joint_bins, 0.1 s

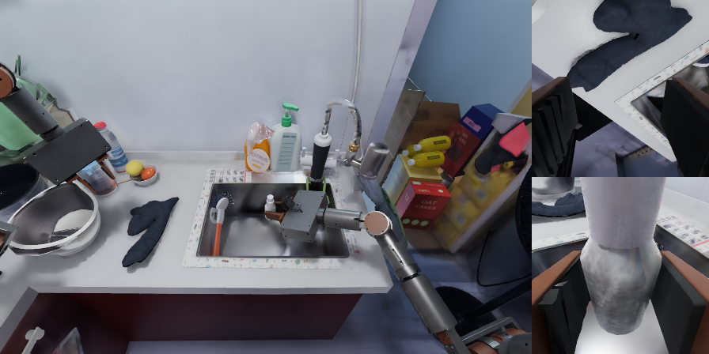R joints -81 88 83 -93 60 54 -59, 614 -16 313, 41 84 -35, 90 -43 1, 32. L joints -131 -54 105 -105 -68 120 -101, 611 432 440, -2 -26 -96, 79 -60 14, 45. Torso joints 542. Base. Camera 151 -2 905, 71 1 -70, 0 -100 -1

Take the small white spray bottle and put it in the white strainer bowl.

135 138 124 139 122 124 127 74 123 121 132 133 129 128 117 157 128 128 128 128
